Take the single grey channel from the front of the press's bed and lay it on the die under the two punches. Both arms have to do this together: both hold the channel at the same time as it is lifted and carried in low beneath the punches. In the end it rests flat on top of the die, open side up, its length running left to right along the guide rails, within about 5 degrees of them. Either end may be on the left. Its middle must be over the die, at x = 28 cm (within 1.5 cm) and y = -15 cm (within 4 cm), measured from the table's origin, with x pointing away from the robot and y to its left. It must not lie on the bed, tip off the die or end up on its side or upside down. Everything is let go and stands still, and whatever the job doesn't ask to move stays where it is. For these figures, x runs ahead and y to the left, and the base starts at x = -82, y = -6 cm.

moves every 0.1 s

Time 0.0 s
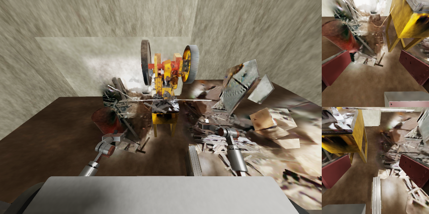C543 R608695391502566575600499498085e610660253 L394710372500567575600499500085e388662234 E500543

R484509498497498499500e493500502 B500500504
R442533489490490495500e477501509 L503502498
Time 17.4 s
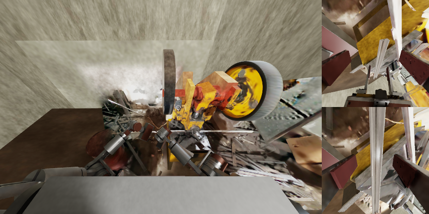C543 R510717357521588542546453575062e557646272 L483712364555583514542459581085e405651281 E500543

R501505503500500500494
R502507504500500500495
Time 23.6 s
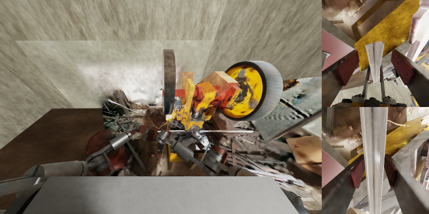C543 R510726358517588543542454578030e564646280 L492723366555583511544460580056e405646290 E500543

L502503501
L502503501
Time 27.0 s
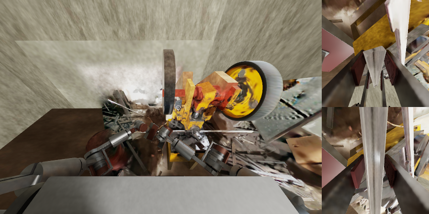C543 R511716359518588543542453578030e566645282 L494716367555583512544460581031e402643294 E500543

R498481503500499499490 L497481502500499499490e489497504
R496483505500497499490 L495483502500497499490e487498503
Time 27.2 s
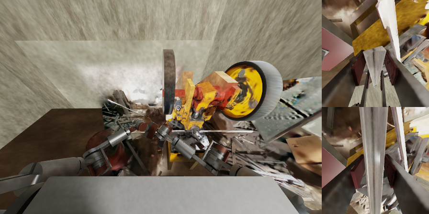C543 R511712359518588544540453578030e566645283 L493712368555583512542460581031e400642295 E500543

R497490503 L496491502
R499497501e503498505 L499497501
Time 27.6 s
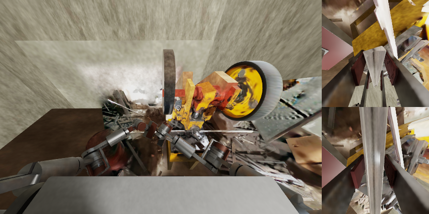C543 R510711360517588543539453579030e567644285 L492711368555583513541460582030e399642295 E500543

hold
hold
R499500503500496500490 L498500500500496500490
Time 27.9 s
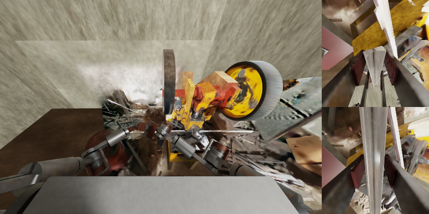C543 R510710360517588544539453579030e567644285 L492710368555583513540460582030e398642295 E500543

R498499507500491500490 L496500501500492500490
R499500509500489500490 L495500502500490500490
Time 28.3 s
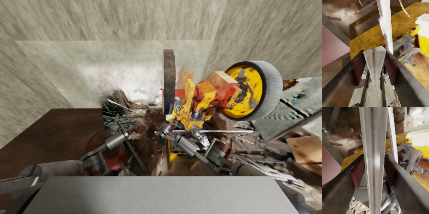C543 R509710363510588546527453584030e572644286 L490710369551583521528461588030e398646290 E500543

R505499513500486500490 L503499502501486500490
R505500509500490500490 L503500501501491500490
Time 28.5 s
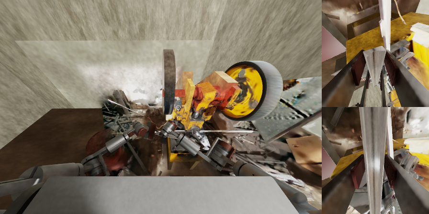C543 R510710366506588546519453587030e576645288 L491710369549583526519460590030e400648287 E500543

R508500506500493500490 L506501501500494500490
R511500507500492500490 L509500502500493500490
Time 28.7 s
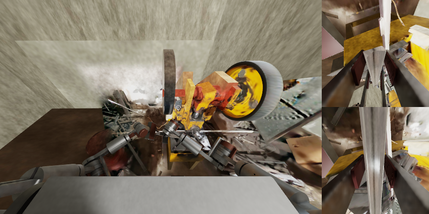C543 R512710367503588547514453587030e579645288 L492710370548583529515460590030e402649286 E500543

R512500508500492500490 L511500502500492500490
R513501506500494500490 L512500501500494500490
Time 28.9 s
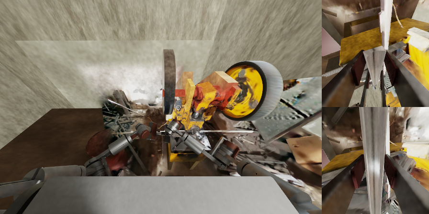C543 R514710369500588547509453588030e583645289 L495710370546583531510460591030e405649285 E500543

R514501505500495500490 L514499501500496500490e508497504
R514500505500495499490 L514499501500496500490e506496506
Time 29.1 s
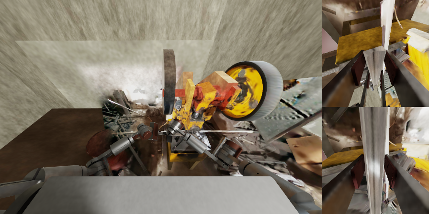C543 R517710369499588547506453588030e586646289 L497710370545583533506461592030e407649285 E500543

R513500505500496500490 L512500501501496501490
R513500503500497500490e512504496 L513500501501497500490
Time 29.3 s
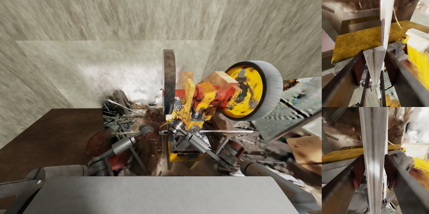C543 R519710371497588547503453588030e589646289 L500710371544583535503460592030e409649286 E500543

R515500502500498500490e512504495 L514500500500498500490
R515500502500498500490 L514500500e508495507
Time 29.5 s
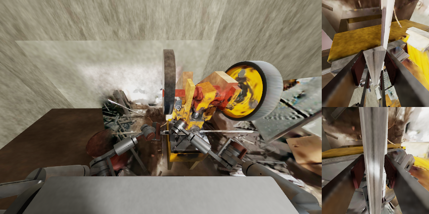C543 R522710371497588547502453588030e592647288 L503710371544583535502460592030e412648286 E500543

R515501502500497499490 L515499501500498500490e508494507
R514500503 L514499502
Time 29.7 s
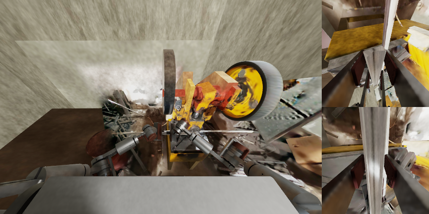C543 R525710371496588547501453588030e595647288 L506710371543583535501461592030e414647287 E500543

R514500502500498500490 L514499501500499500490
R514500501 L514499500
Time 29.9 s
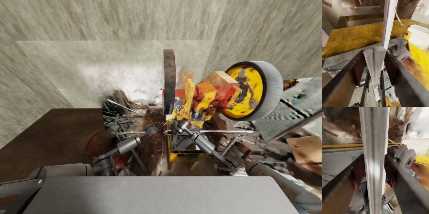C543 R528710371496588547500453588030e597647288 L509710371543583536500461592030e416646287 E500543

R515500501 L515500500
R514501501 L515500501500499500490
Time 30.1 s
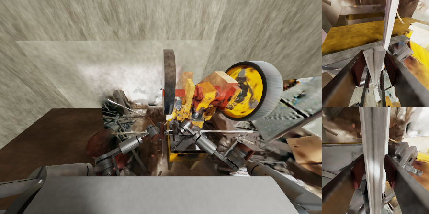C543 R531711372496588547500453588030e600648287 L512710371543583536499461592030e419646288 E500543

R514501501 L514499501
R513500501500499500490 L513499500e507495505
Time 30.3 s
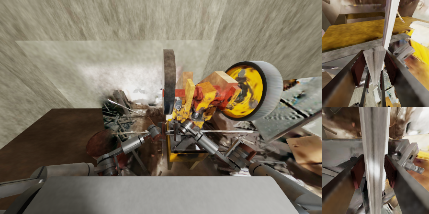C543 R534711372496588547499453588030e602648287 L514710371542583536499461592030e421645288 E500543

R510500501 L509499500e504496505
R509501500 L508500501
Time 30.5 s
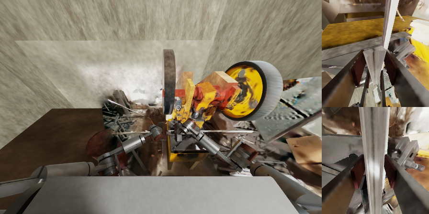C543 R535710372495588547499453588030e604648286 L516710371542583536499460592030e422644289 E500543

R508501500 L509501500
R508501500 L508501500
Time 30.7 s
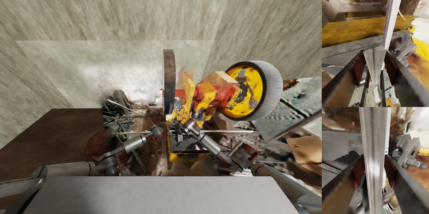C543 R537711372495588546499453589030e605648286 L518711371542583536499461592030e424643289 E500543

R507501500 L508501500
R507501501 L507500500
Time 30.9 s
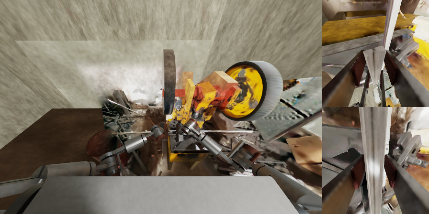C543 R539711372495588547499453588030e607648286 L519711371542583536499461592030e426642289 E500543

R507501500 L506500500
R505501500 L505500500
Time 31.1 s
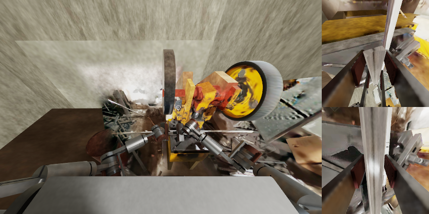C543 R540711372495588546499453589030e608648285 L520711371542583536499461592030e427642290 E500543

R504501500 L505500500
R504501500 L505501501
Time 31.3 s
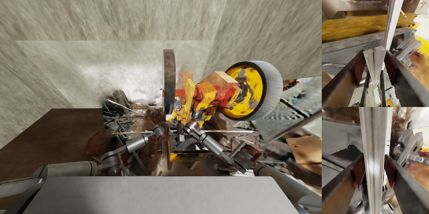C543 R541712372495588546499454589030e608648285 L521711371542583536499461592030e427642290 E500543

R504500500 L504501500
R504500500 L504500500
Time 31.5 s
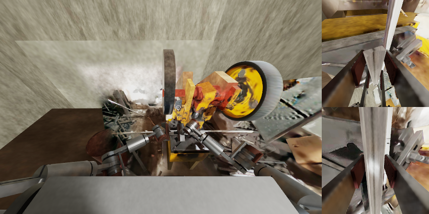C543 R542712372495588547499453588030e609648285 L522711371542583536499461592030e428641290 E500543

R503501500 L503500500
R503501500 L503500500
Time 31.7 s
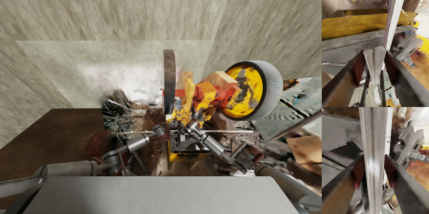C543 R542712372495588546499453588030e610648285 L523711371542583536499461592030e429641290 E500543

R503500500 L503500501
R503500500 L503500500
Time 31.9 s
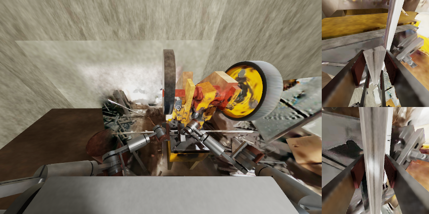C543 R543712372495588547499453588030e610648285 L524711371542583536499461592030e429641290 E500543

R502500501 L503500500
R502500501 L503500500
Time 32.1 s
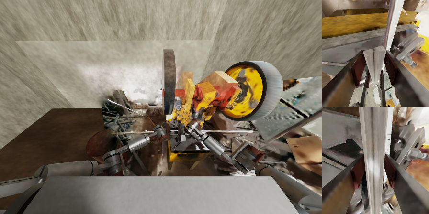C543 R543712372495588547499453588030e610648284 L524711371542583536499461592030e430640290 E500543

R502501500 L503500500
R502500500 L503500500
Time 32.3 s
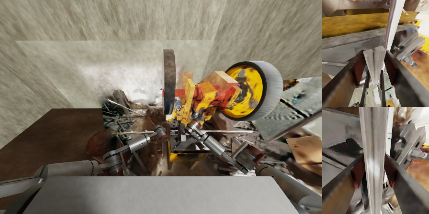C543 R544712372495588546499454589030e611648284 L524712371542583536499461592030e430640290 E500543

R502500500 L502500500
R503500500 L502500500
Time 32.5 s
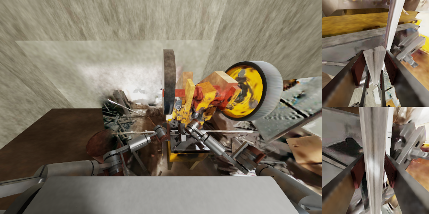C543 R544712372495588546499454589030e611648284 L525712371542583536499461592030e431640290 E500543

R503501500 L503500500
R503501500 L503500500
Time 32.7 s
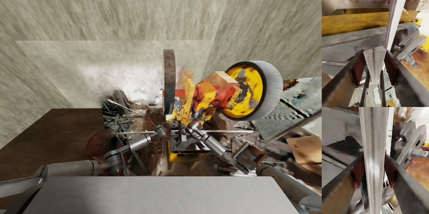C543 R545712372495588546499454589030e612648284 L525712371542583536499461592030e431640290 E500543

hold
hold
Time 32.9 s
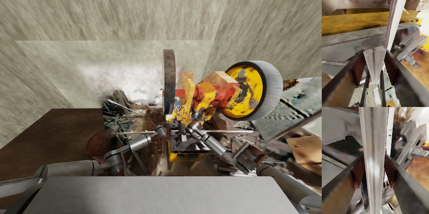C543 R545712372495588546499454589030e612648284 L526712371542583536499461592030e432639290 E500543

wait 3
R500501500 L501501500
R500502500 L501502500
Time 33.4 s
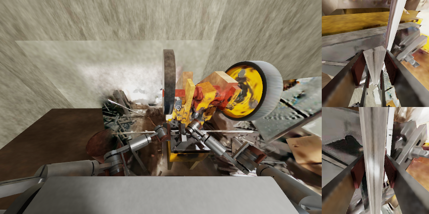C543 R545713372495588546499454589030e612648284 L526712371542583536499461592030e432639290 E500543

R500502500 L500502500
R500502500 L500502500
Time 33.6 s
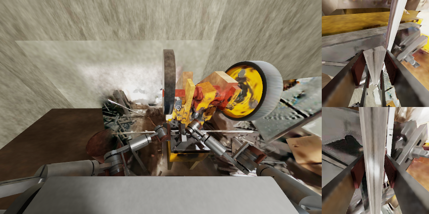C543 R545713372495588546499454589030e612648284 L526712371542583536499461592030e432639291 E500543

R500502500 L500503500
R500502500 L500503500
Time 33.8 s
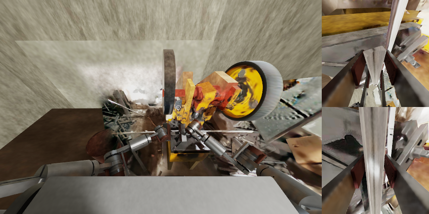C543 R545713372495588546499454589030e612648284 L526713371542583536499461592030e432639291 E500543

R500503500 L500503500
R500503500 L500502500
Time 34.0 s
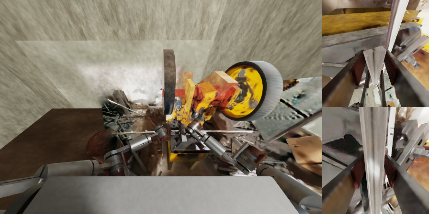C543 R545714372495588547499453588030e612648284 L526713371542583536499461592030e432639291 E500543

R500502500 L500502500
R500502500 L500503500
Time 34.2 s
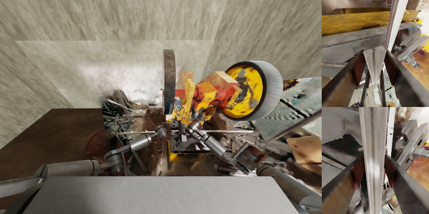C543 R545714373495588547499453588030e612648284 L526713372543583536499460592030e432639291 E500543

R500500500 L500500500
R500500500 L500500500
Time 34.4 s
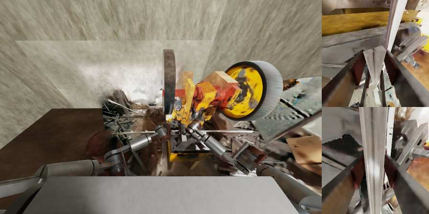C543 R545714373495588547499453588030e612648284 L526713372542583537499460592030e432639291 E500543

hold
hold
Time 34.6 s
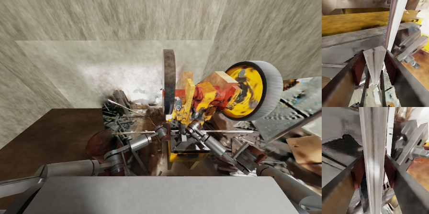C543 R545714373495588547499453588030e612648284 L526713372542583537499460592030e432639291 E500543

R500500500500500500514 L500501500500500500514
R500500500500500500514 L500500500500500500513
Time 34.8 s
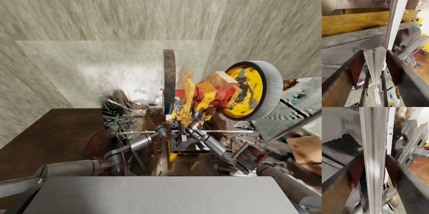C543 R545714373495588547499453588039e612648284 L526714372542583537499460592039e432639291 E500543

R500500500500500500507 L500500500500499500506
hold
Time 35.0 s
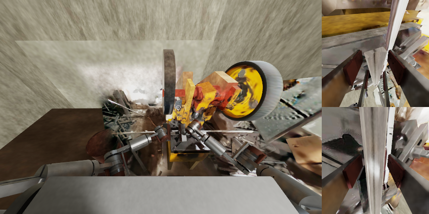C543 R545714373495588547499453588043e612648284 L526714372542583537499460592043e432639291 E500543

hold
hold
R501493496 L497494497
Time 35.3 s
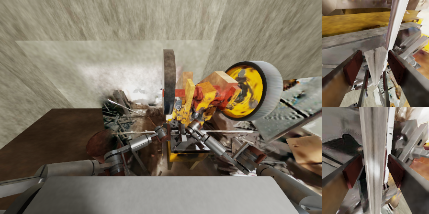C543 R546714373495588547499453588043e612648284 L526714372542583537499460592043e432639291 E500543

R501487493 L493487494
R501476487500500500507 L488477490500500500507
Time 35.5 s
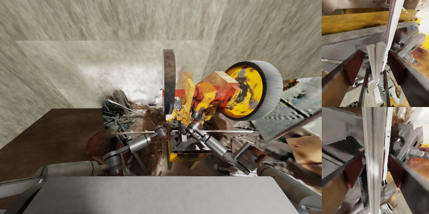C543 R545709371494588547498452588045e613648284 L525709370542583536499460592045e430641289 E500543

R502467482500500500507 L483471486500500500507
R503466482 L483470486
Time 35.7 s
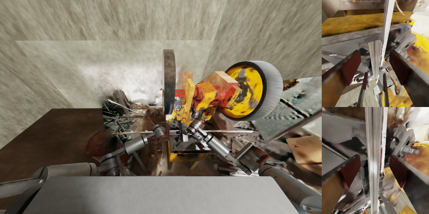C543 R545702367495588548498452588049e615648283 L521702367542583537499460592049e425644288 E500543

R503468483 L483472486
R502478488 L488480490
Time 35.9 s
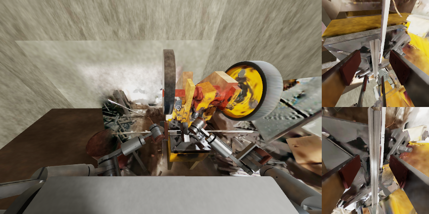C543 R546696364494588548498452588049e616648283 L518697365542583537499459591049e422646287 E500543

R501487493 L493488495
R501494497 L497495498e502502495
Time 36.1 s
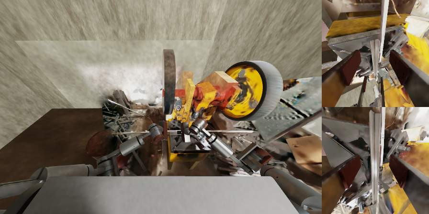C543 R546694362495588547498452588049e617648283 L517695364542583537499460591049e421646286 E500543

Le504502496
hold
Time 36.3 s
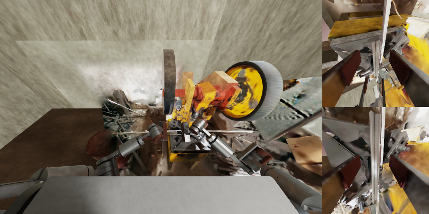C543 R546694362495588547498452588049e617648283 L516696363542583536499460592049e421647285 E500543

hold
hold
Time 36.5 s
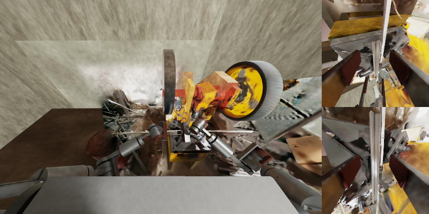C543 R546694362495588547498452588049e617648283 L516696363542583536499460592049e421647285 E500543

hold
hold
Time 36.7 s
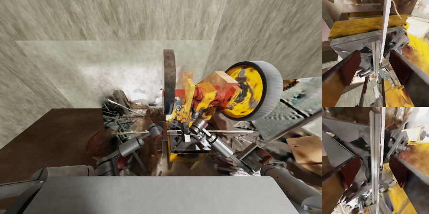C543 R546694362495588547498452588049e617648283 L516696363542583536499460592049e421647285 E500543

hold
hold
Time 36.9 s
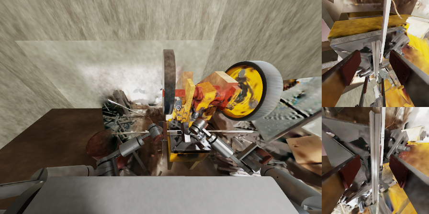C543 R546694362495588547498452588049e617648283 L516696363542583536499460592049e421647285 E500543

hold
hold
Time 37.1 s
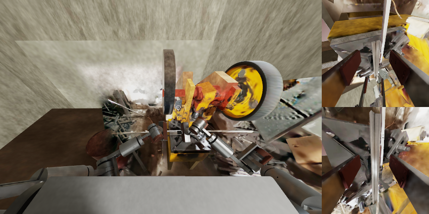C543 R546694362495588547498452588049e617648283 L516696363542583536499460592049e421647285 E500543

hold
hold
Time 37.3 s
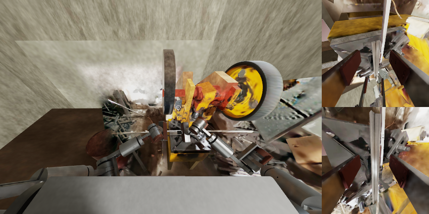C543 R546694362495588547498452588049e617648283 L516696363542583536499460592049e421647285 E500543

hold
hold
